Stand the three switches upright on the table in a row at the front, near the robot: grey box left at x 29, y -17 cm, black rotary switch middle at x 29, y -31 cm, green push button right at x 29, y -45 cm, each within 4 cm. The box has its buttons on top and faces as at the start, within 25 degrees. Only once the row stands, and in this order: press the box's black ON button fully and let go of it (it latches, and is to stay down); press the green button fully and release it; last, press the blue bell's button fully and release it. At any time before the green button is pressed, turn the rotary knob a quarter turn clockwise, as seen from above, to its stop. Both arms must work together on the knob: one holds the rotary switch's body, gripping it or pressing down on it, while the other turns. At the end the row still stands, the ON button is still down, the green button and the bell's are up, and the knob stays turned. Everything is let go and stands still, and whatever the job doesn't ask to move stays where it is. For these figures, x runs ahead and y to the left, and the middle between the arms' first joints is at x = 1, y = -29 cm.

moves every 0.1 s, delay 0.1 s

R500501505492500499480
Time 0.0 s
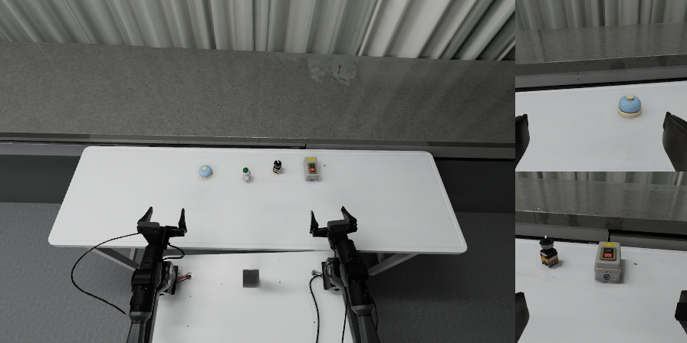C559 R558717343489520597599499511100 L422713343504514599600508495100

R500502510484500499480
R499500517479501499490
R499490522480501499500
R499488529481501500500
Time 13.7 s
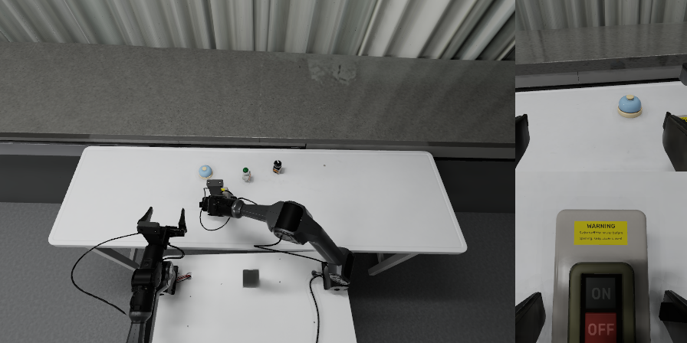C559 R462749365500588548600499501078 L422713343504514599600508495100

R502449489501499502500
R502441488501498503500
R512445497505492505500
R522452506508486505500
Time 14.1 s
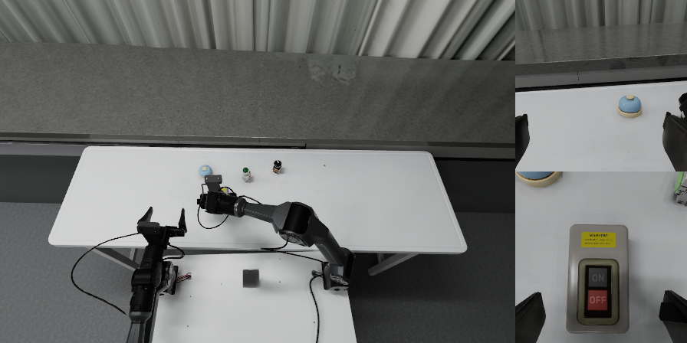C559 R464732362498587550600500504078 L422713343504514599600508495100

R528465512511481505500
R531474518513479506500
R531479521514479507500
R529480522515479508500
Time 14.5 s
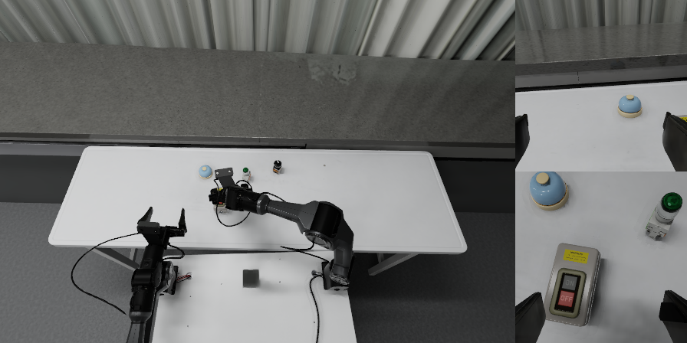C559 R476722366482580557597504525078 L422713343504514599600508495100

R516486516511485506500
R513488519511487506500
R515489523511487506500
R516489524511487506500
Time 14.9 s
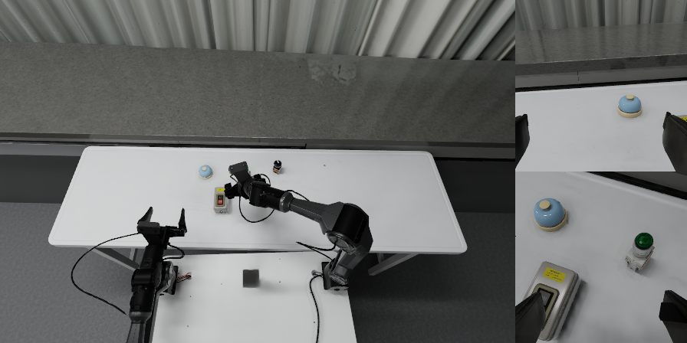C559 R484717373470571563592504539078 L422713343504514599600508495100

R519491525512486506500
R521494525513485506500
R518496522512486505500
R520500519511485504500
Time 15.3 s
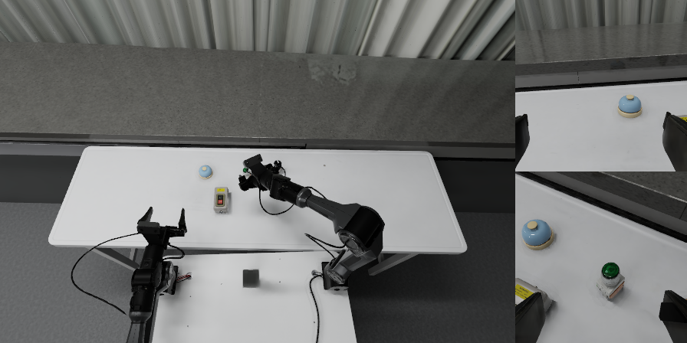C559 R494715382460561568586500551078 L422713343504514599600508495100

R522504517510484504500
R523507515509484504500
R524511512507485505500
R525514508505485506500
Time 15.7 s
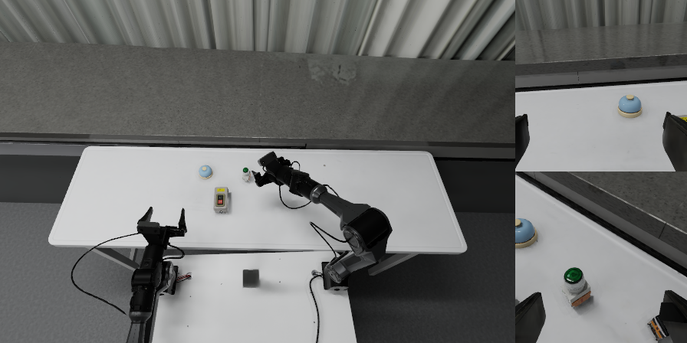C559 R503717388451555568579494561078 L422713343504514599600508495100

R526516507504485506500
R514512503502489506500
R512516507500490508500
R515519512499491511500
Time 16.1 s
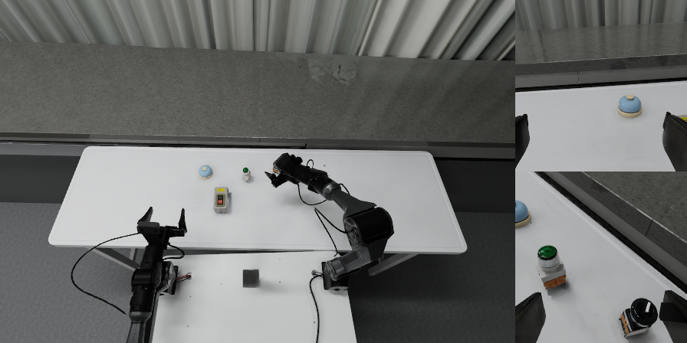C559 R514721391442551564568488572078 L422713343504514599600508495100

R520522515499491512500
R514516512499492512500
R510510512500493513500
R508505512501494514500
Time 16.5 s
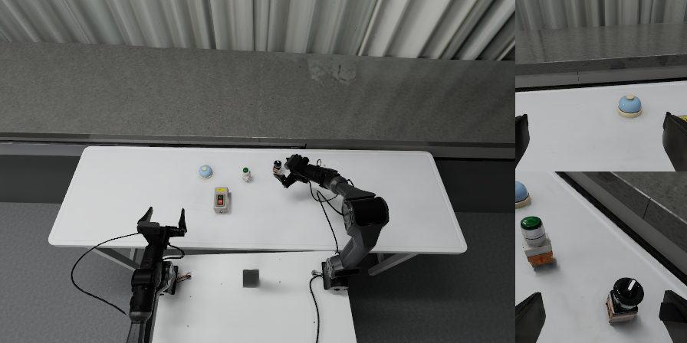C559 R522729394435550557561491578078 L422713343504514599600508495100

R507503512501495514500
R505501511501496514500
R503498510501497514500
R501496509501498514500
